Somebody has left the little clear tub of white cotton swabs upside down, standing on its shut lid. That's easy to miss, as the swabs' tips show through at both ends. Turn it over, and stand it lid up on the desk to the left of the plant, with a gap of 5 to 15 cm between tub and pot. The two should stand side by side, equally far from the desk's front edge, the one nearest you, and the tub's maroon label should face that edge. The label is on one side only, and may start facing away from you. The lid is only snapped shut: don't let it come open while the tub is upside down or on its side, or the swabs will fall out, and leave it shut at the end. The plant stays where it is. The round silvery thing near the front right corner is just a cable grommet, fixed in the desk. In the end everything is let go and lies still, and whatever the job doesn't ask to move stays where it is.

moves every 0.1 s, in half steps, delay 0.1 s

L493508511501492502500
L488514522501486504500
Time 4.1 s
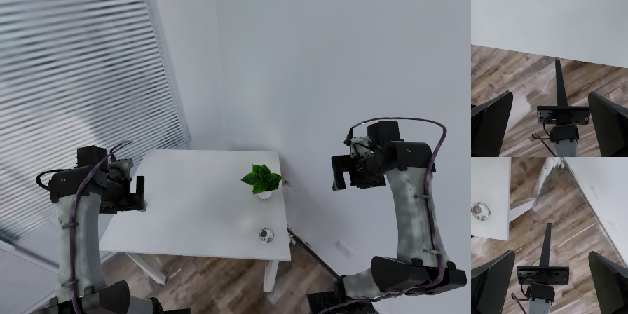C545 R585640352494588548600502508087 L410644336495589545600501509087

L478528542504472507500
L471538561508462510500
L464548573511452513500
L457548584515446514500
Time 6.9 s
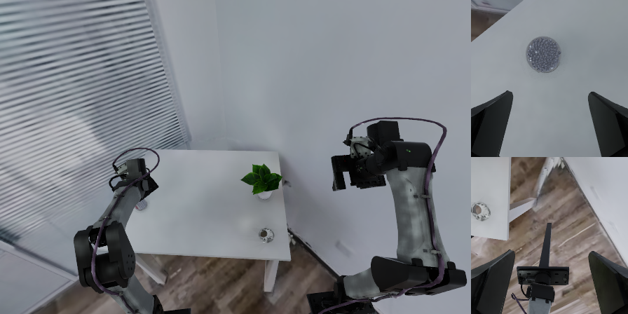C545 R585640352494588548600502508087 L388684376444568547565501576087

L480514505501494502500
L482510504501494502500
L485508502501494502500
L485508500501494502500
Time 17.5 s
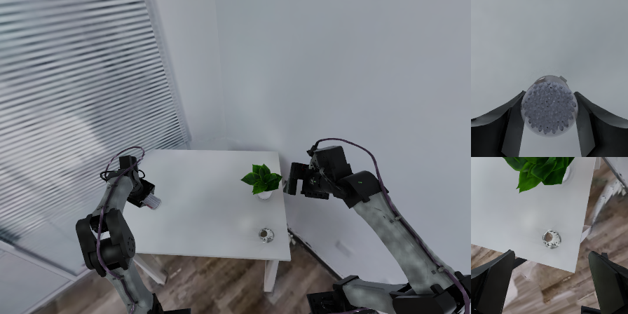C545 R544650356469571563593535507087 L395691376474590534542479588052

R411476544530518541500 L578472486498486460490
R411474544530520541500 L579474484496486460490
R411474544528520541500 L580476487495486459490
R409472546528520543500 L582474489495486459490
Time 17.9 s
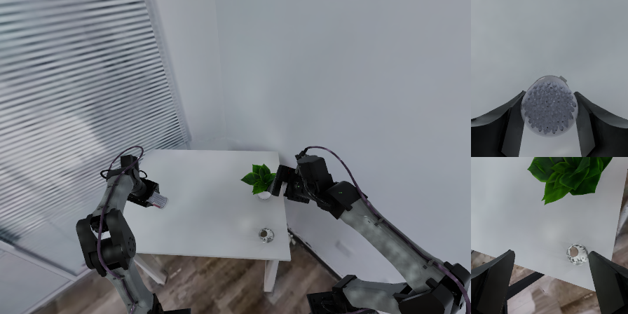C545 R531654359463562569588547505087 L403690376487594532533473591052

R411478546528520543500 L579474490495486459490
R407488543524520542500 L579480490491486456490
R407490539523518544500 L579482490489488456490
R405482536523518544500 L581484493489488456490
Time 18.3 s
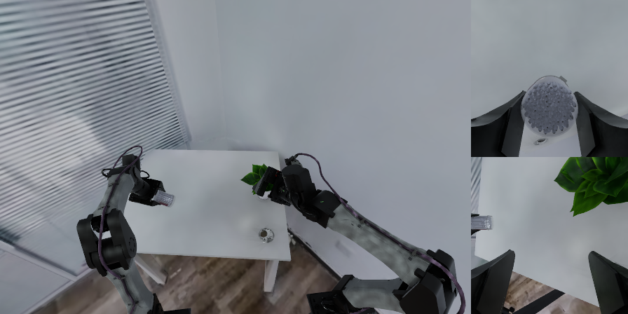C545 R517657362459550576581559505087 L411688376501595532522469592052

R406480533523516546500 L581490493487488455490
R406478526522516548500 L581496491486488453490
R409480523522514548500 L577498492483488454490
R408480517522514549500 L575498491483488454490
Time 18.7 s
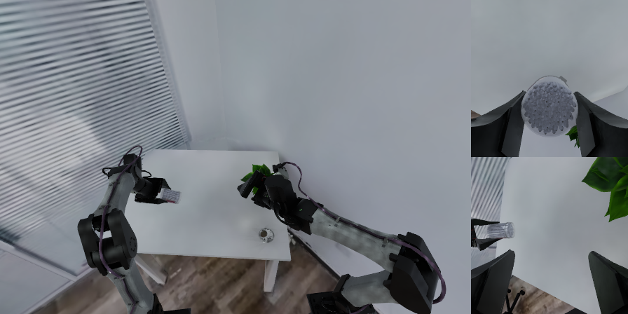C545 R503660364456539581571570505087 L419685376515594532512466593052

R410480513522512549500 L573498491482488454490
R413480507520512549500 L573496491482490452490
R415484502519512551500 L572496488480488451490
R418488496519510551500 L570496488480488451490
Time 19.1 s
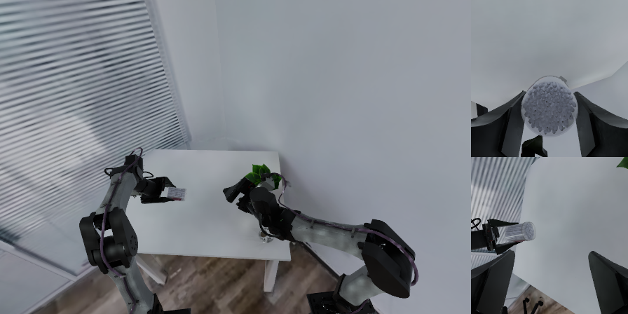C545 R488665364453527584560580508087 L426684377530590531502467594052

R421492493517510550500 L568496485478488451490
R426496488517510550500 L569500483476490450490
R429496485515508552500 L567502483477490448490
R436494483515508552500 L564504484476490450490
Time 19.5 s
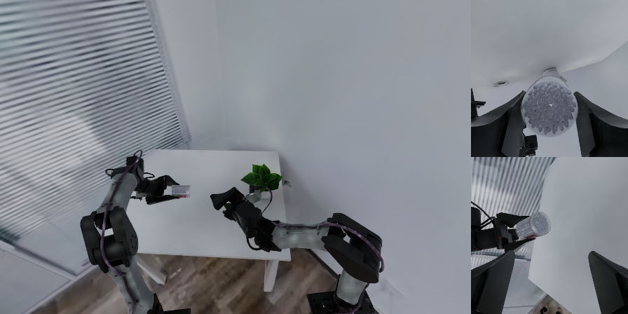C545 R475671362451515586547588512087 L431681378543585531491469595052

R440496484513508551500 L562500486476490450490
R445492487511506551500 L556496490480490453490
R450480493509506550500 L552496491481492455490
R455464504510504546500 L545496494484494460490
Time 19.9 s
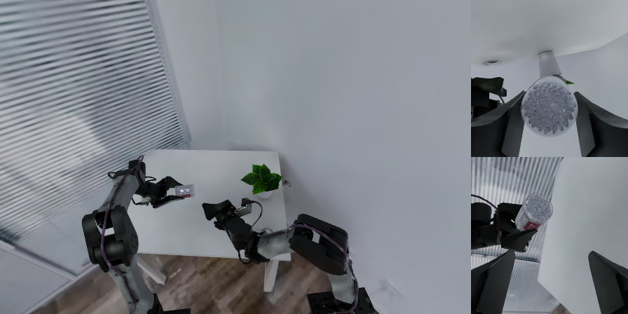C545 R466680358451506587535593514087 L436681377556578529482478596052

R461456514509504542500 L541496495485494465490
R467460516507504535500 L536498495486496467490
R473470515505502528500 L533502492485496471490
R478476511504500522500 L531502494486498474490
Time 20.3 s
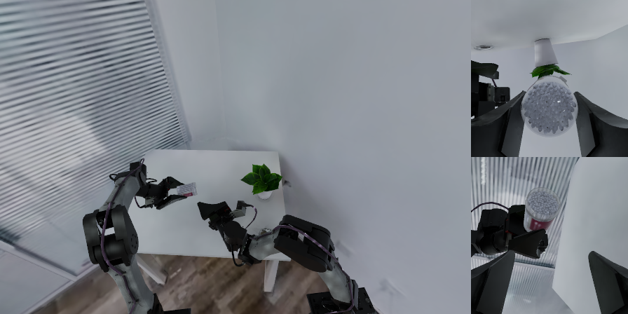C545 R461679360452497588523596516087 L439680377563572529477482596052

R482478512504500518500 L529504493486498475490
R484478514502500515500 L527504493487498478490
R481478516502500515500 L527504491485498477490
R481482518503500513500 L527504491485498477490
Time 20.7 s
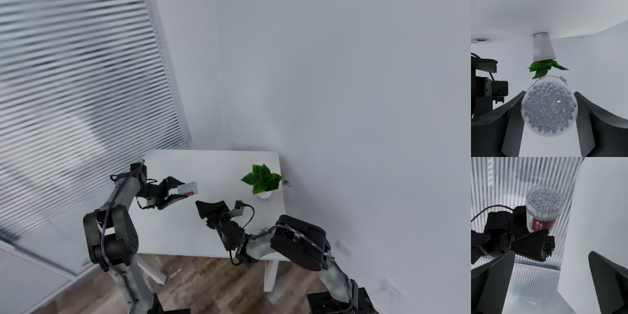C545 R459678361452494588519597516087 L440679377566569529475484595052

R486490515501500511500 L525502492487498480490
R491492512502500509500 L523504492488500482490
R495490511500500508500 L523504492488500482490
R495490511500500508500 L523504492488500484490
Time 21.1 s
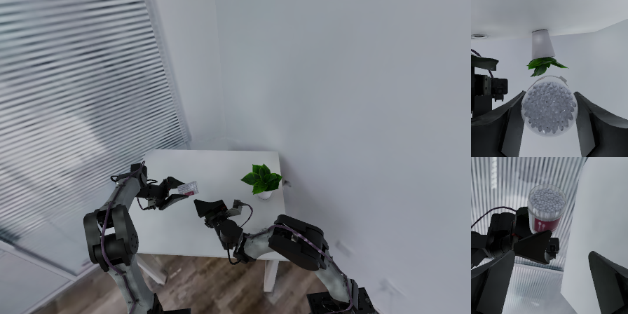C545 R457677361453493588517597517087 L441679377568568529474485595052

R495490509502500509500 L521506491488500484490
R495490509502500509500 L521506491488500484490
R494490509502500509500 L521506491488500484490
R494490509502500509500 L521506491488500484490
R494490509502500509500 L521506491488502484490
R494488509502500509500 L521506491488502484490
R494488509502500509500 L521506491489502487490
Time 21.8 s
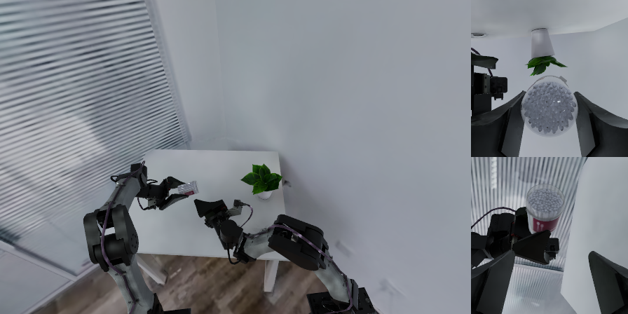C545 R457678362453493588517597516087 L441679377568567529473486595052

R496490507500500506500 L521504491489502487490
R498490506500500506500 L521504491491502487490
R498490506500500506500 L519504491491500487490
R498490506500500506500 L521504491491500487490
R498490506500500506500 L521504491489502487490
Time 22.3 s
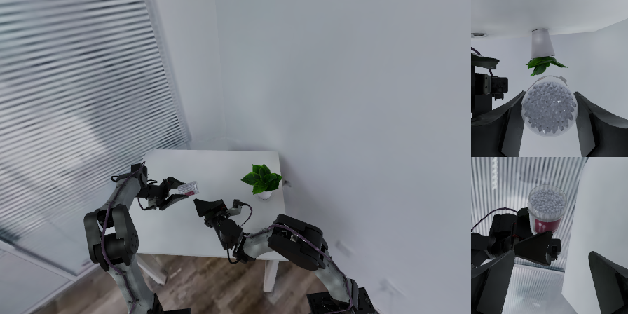C545 R457677362453493588516597516087 L441679377568567529473486595052

R498490506502500507500 L519500491489502487490
R498490506 L521498491491502487490
R498490506 L521498493491502487490
R496490505 L519498493491502487490
R496492505 L521498493491502487490
R497492503 L521498493491502487490
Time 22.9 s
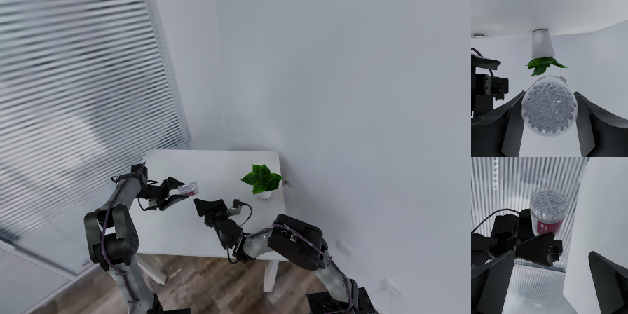C545 R457677362453493588516597517087 L441680377568567529473486595052

R499492504 L521498493491502487490
R499492504 L519498493491502487490
R497492503 L519498493491502487490
R497492503 L518500495491500487490
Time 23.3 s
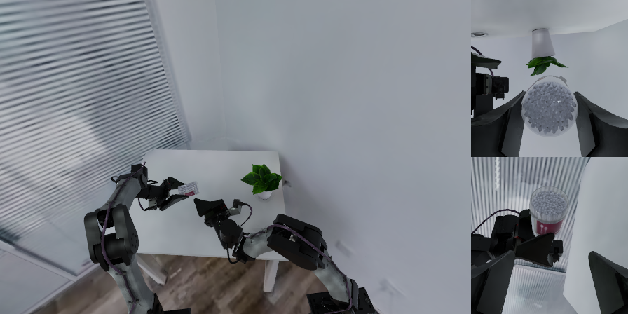C545 R457677362453492588515597517087 L441680377569567529473487595052

R498492501 L518500495492500490490
R498492501 L516500494492500490490
R498494501 L516502494492502490490
R498492501 L516500494492502490490
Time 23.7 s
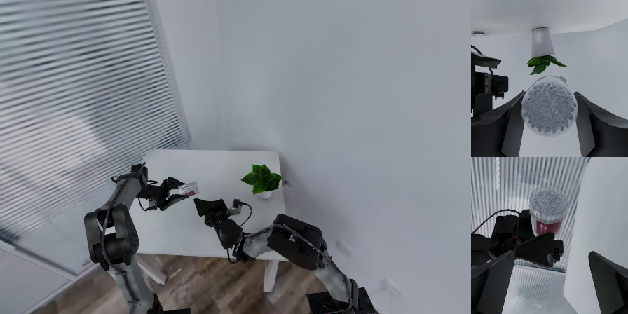C545 R457677362453492588515597517087 L441679377569566529473487595052

R498492501 L516502494492502490490
R497494503 L516502494492502490490
R498494501 L516502494492502490490
R498492501 L516502494492502492490
R498492501 L516502494492502492490
R498492501 L514500493492500492490
R498492501 L512498493494500492490
R498492501 L510498492493500494490
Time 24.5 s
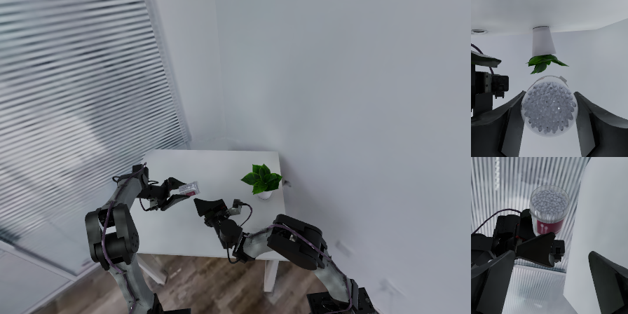C545 R457677362453492588515597517087 L442680377570565528473488596052

R498494501 L510500492493500494490
R499496502 L510500492493500494490
L510500494493500494490
L510500494493500494490
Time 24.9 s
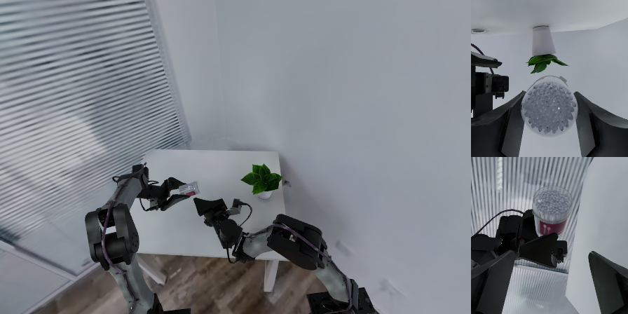C545 R457676362453491588514598517087 L442680377570565528473488596052

L510500494493500494490
L510500492493500494490
R487502511501500504500 L510500494493500494490
R475502522504500509500 L508500494493500494490
R469502531505500512500 L508500494493500494490
R468502533505500512500 L508502494493500494490
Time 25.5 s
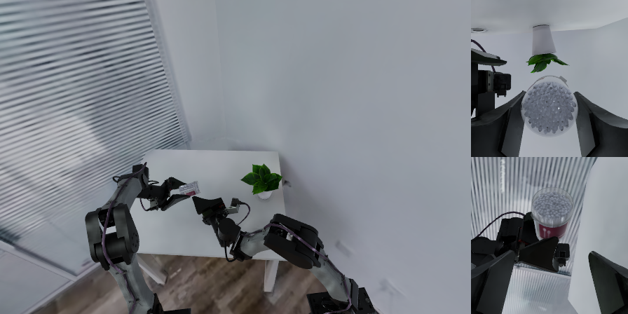C545 R454676365454489588511598518087 L442679377571565528474488596052

R468496533504498509500 L508502494493500496490
R466488532504496507500 L508502494493500496490
R466488532503496503500 L508502494493500496490
R465496530 L506502493493500496490
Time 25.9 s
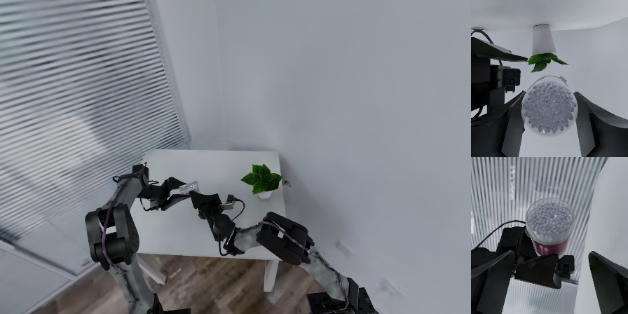C545 R450675372457483589505598521087 L442679377571565528474488596052

R472508519498494493500 L506502493493500496490
R471522515495494488500 L506502493493500496490
R472528513495494488500 L506502493493500496490
R469528514495494488500 L506502493493500496490
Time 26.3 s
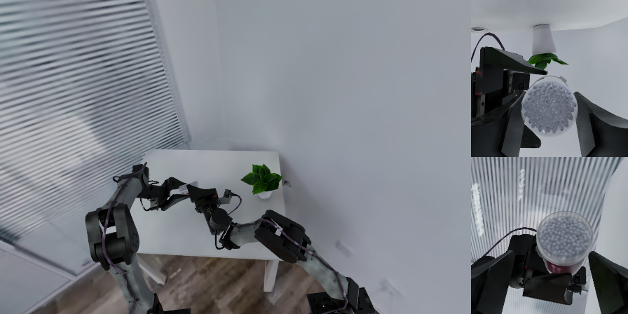C545 R447671376458479588501597523087 L442679377571565528474488596052

R472530513493494486500 L506502493493500496490
R476530512493496486500 L505500495495500496490
R477526510493496486500 L503500497
R477528510495496488500 L502498499
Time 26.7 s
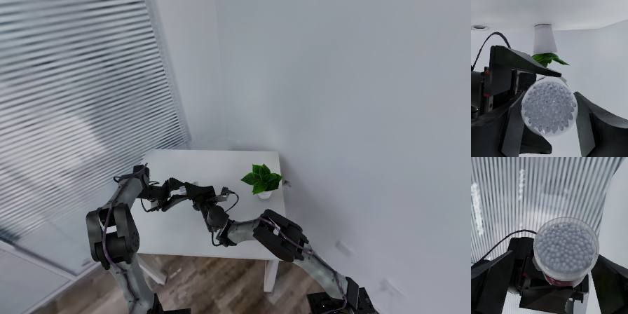C545 R444671378458479588501597523087 L443680377572564526474490596052

R477530510495496488500
R479530507495496488500
R484530504493494486500
R488528499493494488500
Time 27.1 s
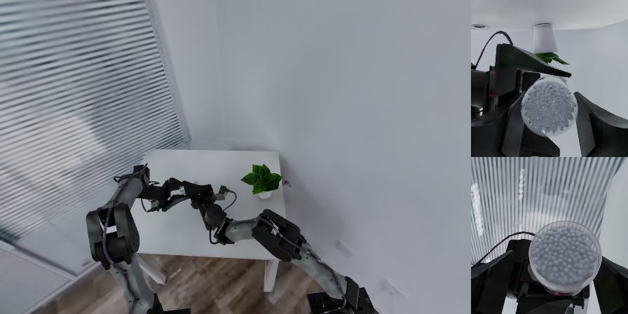C545 R443671380458479588501597523087 L443680377572564526473491596052

R488526499495494488500
R490522497495496488500
R490522497497496489500
R490522497497496489500
R490520497496496491500
R490520497496496491500
R490520497497496489500
R490520497496496491500
R490522497496496491500
R490522497497496489500
R490520497497496489500
R490520497496496491460
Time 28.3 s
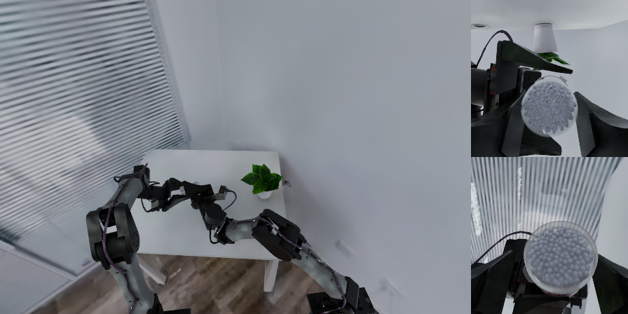C545 R442672380457480588502597522087 L443680376572564526473491596052

R490520497496496491460
R490520497497496489469
R489506493498494493485
R489506493498494493486
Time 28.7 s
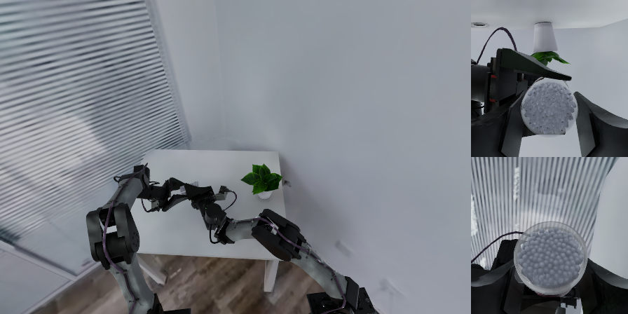C545 R442674381457482589504598521054 L443679376573564526473491596052

R489506493498496493486
R489506493498496493490 L498502499499500502536
R489506493498496493490 L498502499499500502536
R489506493498494493490 L498502499499500502525
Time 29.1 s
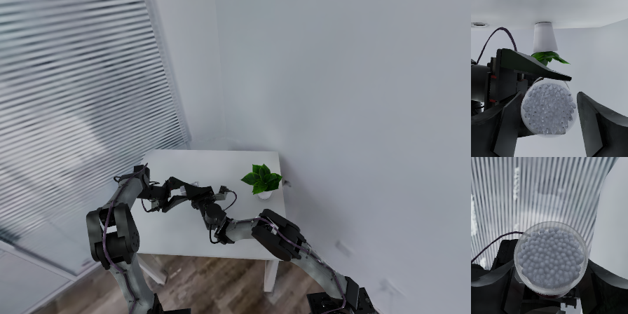C545 R442674381457482589504598521054 L443679376573564526473491596073

R489506493497496495490
R489504493499496496490
R491502494
R491502494
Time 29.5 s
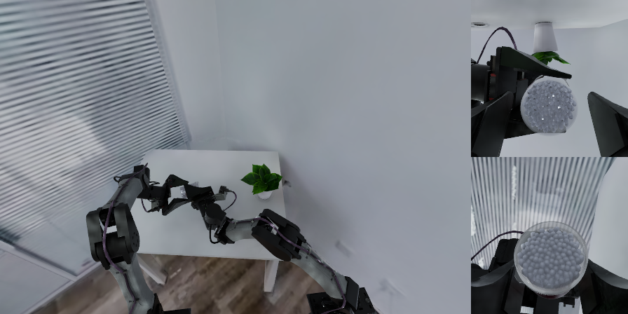C545 R442675381457483588505598521054 L444679376573564526473492596086

R491502494 L479486494
R491502494 L459470489
R502504501498498491490 L441452480503502503500
R512506508499502487490 L427448470505502505500
R518504511500504485490 L437460466503504505500
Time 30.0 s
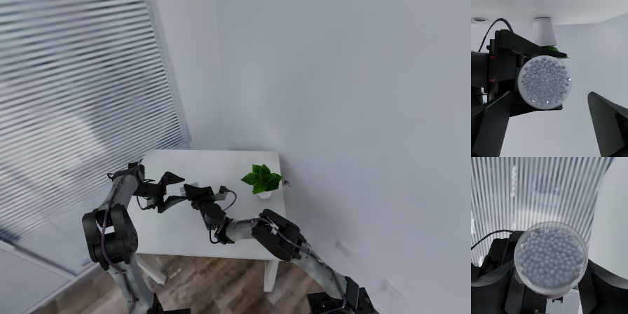C545 R442675381456484588505598521054 L439673376572564527473489596086

R529508524500510475490 L459472460508514515500
R538514535501516465490 L479480457515524523500
R544514543502522455490 L485486455523528531500
R548510544503526451490 L483484456527530536500
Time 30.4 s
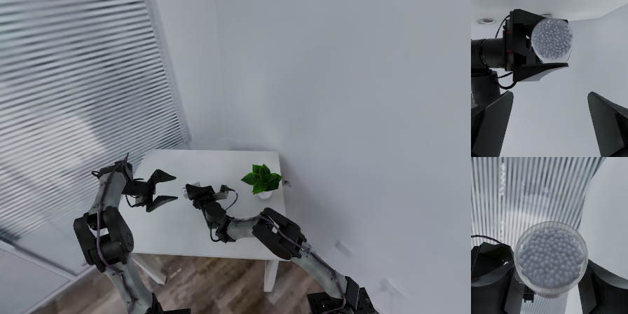C545 R444680384457489590516597520054 L433667372570566527479483596086

R551504543502528447490 L481480455531530539500
R553492543504530447490 L479468455534532542500
R554480544504530447490 L479460455538534543500
R554466544505530450490 L479462455537534545500
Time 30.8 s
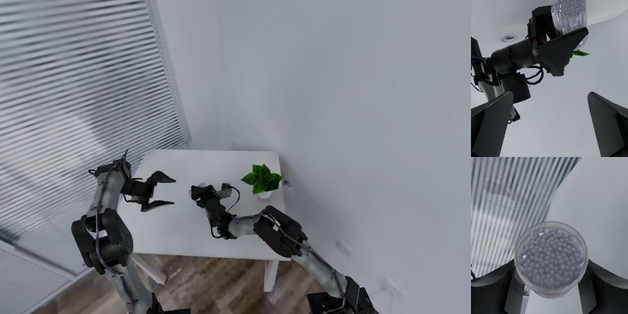C545 R449690389464501593543589516054 L432667367564573525497470595086

R557456542505530450490 L479468455535534545500
R559454541505528450490 L479472455534534544500
R562452538505528450490 L476474458532534544500
R565452536505528450490 L475474462530532543500
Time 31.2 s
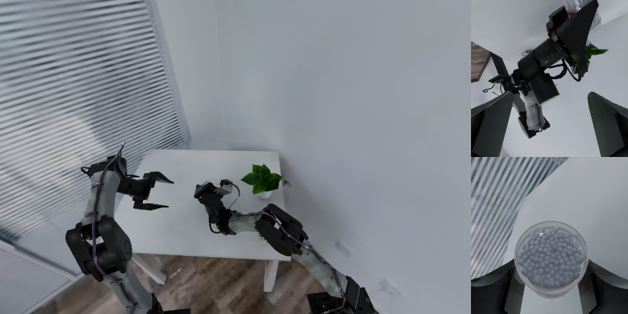C545 R454694395474509596566575511053 L430663362555579527517457589086

R568452533504528447490 L478476467527530538500
R569452529502526447490 L479476470524526535500
R572452526502526447490 L485480473521522530500
R574452524500526446490 L485480477517518528500
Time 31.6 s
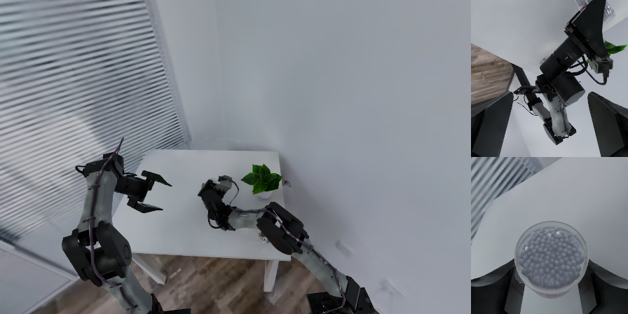C545 R461696399485515598583555504053 L428661358548583529534452581086

R577450523500526446490 L488482482515514521500
R579450521500524446490 L489484487512508518500
R578454517500524446490 L491484489511506513500
R577456513499522450490 L492484492509504513500
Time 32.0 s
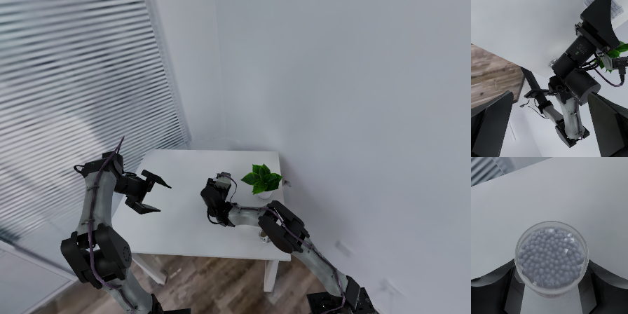C545 R468699402497519598595532497053 L427661357545585529541452578086

R559450510502518463490 L492484492509504511500
R554454506502516471490 L492484492509502511500
R548454505502516476490 L492484492509502511500
R546454506504516478490 L492484492509502511500
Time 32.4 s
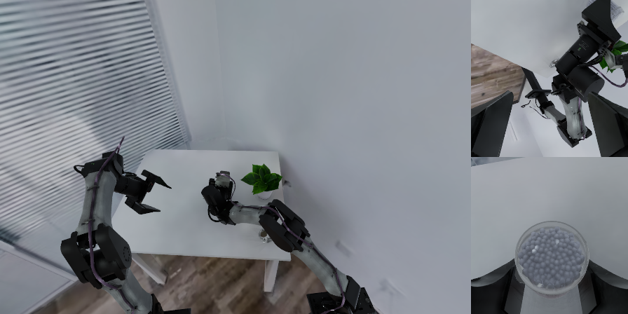C545 R474701403504521598599514492053 L427661357545585529542452577086

R542452505505514483490 L494484492509502511500
R538456506504514486490 L494484492509502511500
R536462504505512491490 L492484492509502511500
R534468503505512491490 L492484492509502511500
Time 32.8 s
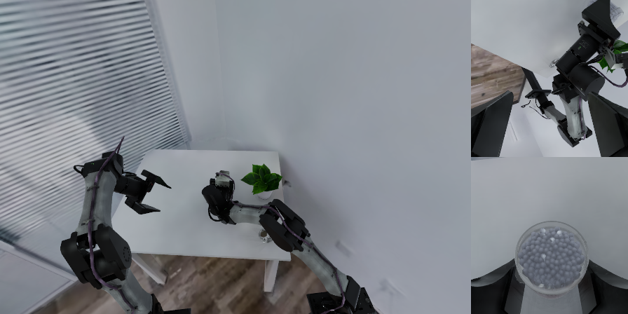C545 R477701403508521597599508491053 L427661357545585529542452577086

R535472501505512491490 L494484492509502511500
R535472501504512493490 L492486492509502511500
R533474501504512493490 L492484492509502511500
R531472500504510495490 L491486494508502510500
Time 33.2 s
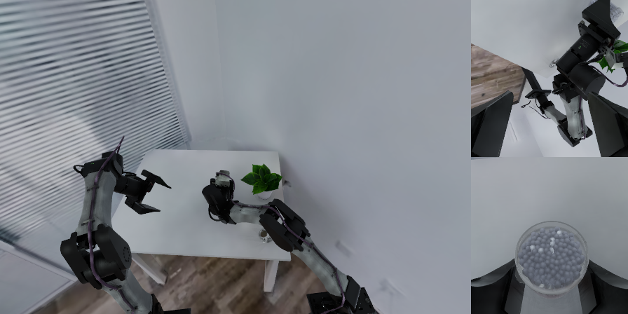C545 R478701403509521597599506490053 L427661357545585529542452577086

R531472500504510495490 L493486494508502510500
R529472500504510495490 L491486494508502510500
R529474500504510495490 L491486494508502510500
R529474500504510495490 L493486494508502510500
R529474500504510495490 L491486494508502510500
R529474500504510495490 L491486494509502511500
R529474500504510495490 L491486494509502511500
R525472500504508495490 L493486494509502511500
R516468500504506499490 L491486494509502511500
R508466500504504501490 L491486494509502511500
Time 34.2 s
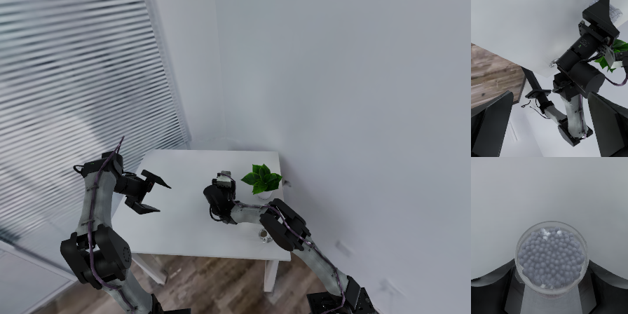C545 R481702404512521597599502487053 L427661356545585529542452577086

R502474499 L491486494509502511500
R500480500 L491486494509502511500
R500482500 L491486494509502511500
R500482500 L493488496508502508500
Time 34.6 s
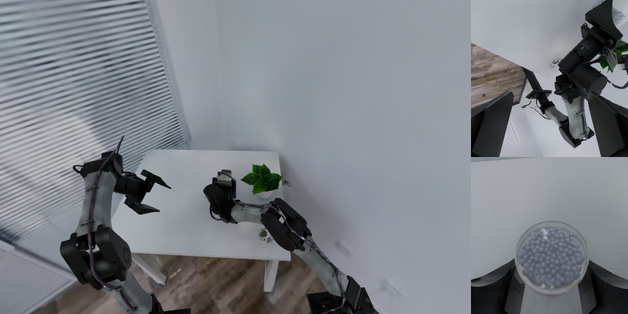C545 R481700404513520597599502486053 L427660356544585529542452577086

R500482500 L494494498505502505500
R500484500 L495502503
R500484500 L495504505
R500482500 L496504505
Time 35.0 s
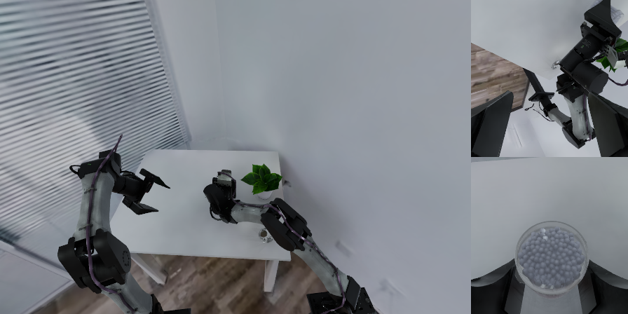C545 R482700404513520597599502486053 L427658355542585531544451575086

R500482500 L496504505
R500482500 L496504505
R500482500 L496504505
R500484500 L496504505
R500484500 L497504503
R500486500 L497504503
R499490498 L497504503
